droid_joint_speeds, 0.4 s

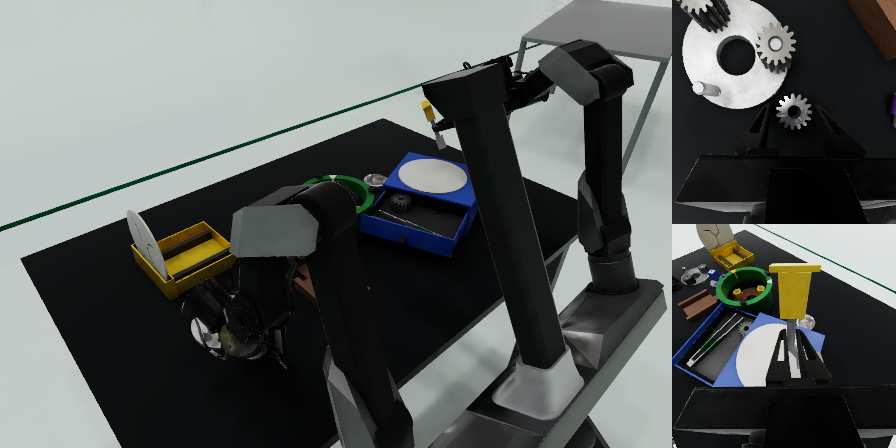R joints -20 78 -59 -11 60 -26, 418 -294 213, 64 65 -42, 71 -70 0, 10. L joints 17 86 -24 -21 -37 47, 294 328 20, 45 -38 -81, -65 -76 0, 53. Camera -218 593 694, 61 -53 -59, -66 -75 0

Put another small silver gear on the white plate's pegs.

[0.00, 0.00, 0.00, 0.00, 0.00, 0.00, 1.00, 0.01, 0.02, 0.02, -0.05, -0.02, 0.00, 1.00]
